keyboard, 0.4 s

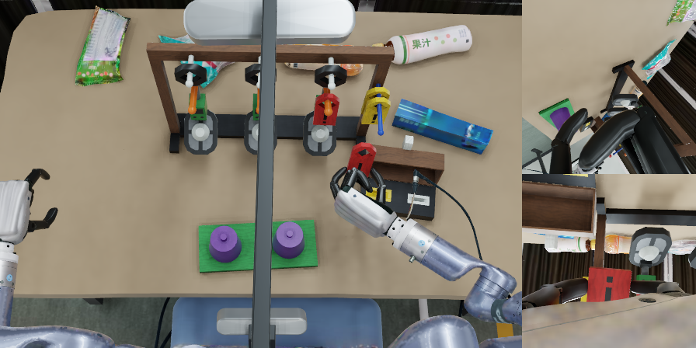R 180 1110 456, 8 46 88, -100 5 7, 41, tips -12 89 134, -25 118 152, -27 73 96, -43 81 86, -57 79 69. L -383 1102 407, 64 59 49, -15 -54 83, 53, tips 23 80 132, 44 122 147, 37 72 86, 53 78 76, 67 77 62. Camera 1278, 0 93 38, 100 0 0

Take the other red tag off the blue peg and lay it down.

R> a32 f18 s13 k14 e5 j3 x17 L> z5
